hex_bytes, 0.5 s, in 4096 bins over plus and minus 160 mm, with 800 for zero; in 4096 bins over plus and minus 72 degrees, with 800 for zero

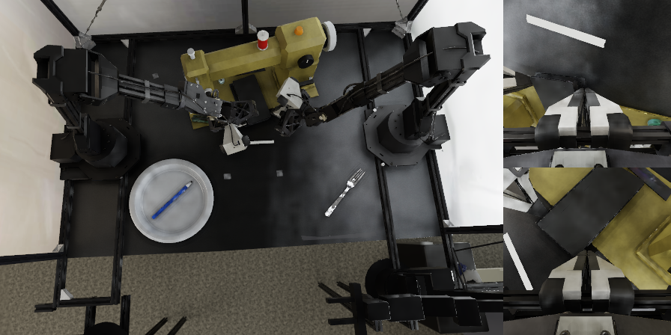R 64 876 400, -64 69 33, 47 1 88, 0. L -37 877 368, 32 92 23, -90 37 -22, 0. Camera 895, -1 97 23, 100 1 0

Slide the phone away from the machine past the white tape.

81E7E3800800800800FF57FD7C07F5800800800FFF
